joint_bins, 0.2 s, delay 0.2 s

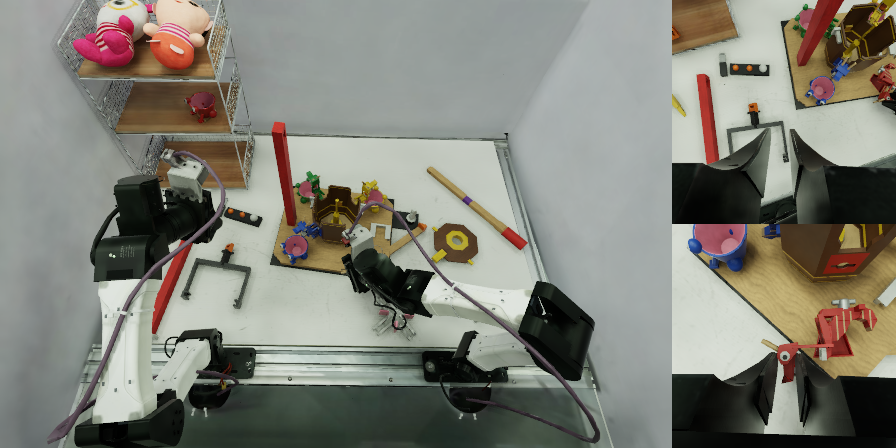R joints 58 77 37 -1 18 16, 217 -33 84, 65 45 -61, 57 -82 0, 18. L joints 5 52 72 -58 22 9, 235 273 294, 76 -30 -57, -30 -95 10, 20. Camera -160 31 953, 51 -2 -86, 1 -100 3

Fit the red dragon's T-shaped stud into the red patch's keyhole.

127 132 130 132 128 126 0 128 128 128 128 128 128 58
